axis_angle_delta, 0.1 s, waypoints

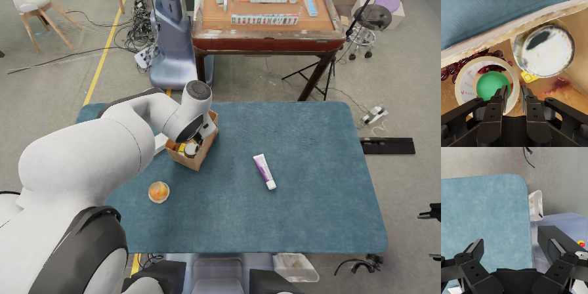R 285 -536 300, -4 2 -100, -100 2 4, 85. L 614 166 120, 8 23 -97, -78 63 8, 19. Camera 246 3 852, 40 4 -92, 9 -100 0

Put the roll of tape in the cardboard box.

right position: 0.0 0.0 0.0
left position: 0.3 -0.1 0.0; rotation: 0.78 0.22 0.58 0.4; gripper: 2.8
